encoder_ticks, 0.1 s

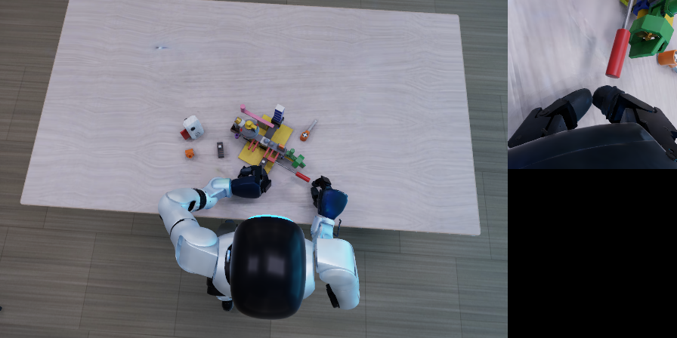R joints 16 -21 20 -9 -47 19 -48, 204 -167 28, 53 31 -79, 85 -17 50, 0, tips -14 88 123, -12 94 122, -51 51 54. L joints -48 39 -101 23 92 47 51, 254 14 40, 84 -36 -41, -39 -92 1, 19, tips 1 69 126, 2 94 130, 43 43 56. Camera 31 27 996, 23 1 -97, 3 -100 0
2231,1814,2280,1950,1508,2260,1506,0,-14,88,123,-12,94,122,-51,51,54,1503,2490,904,2313,3096,2578,2623,19,1,69,126,2,94,130,43,43,56

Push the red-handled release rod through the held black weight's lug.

2234,1817,2284,1949,1507,2258,1504,0,-14,88,122,-12,94,122,-51,51,53,1503,2490,903,2313,3094,2579,2623,0,1,69,126,2,94,130,43,43,56
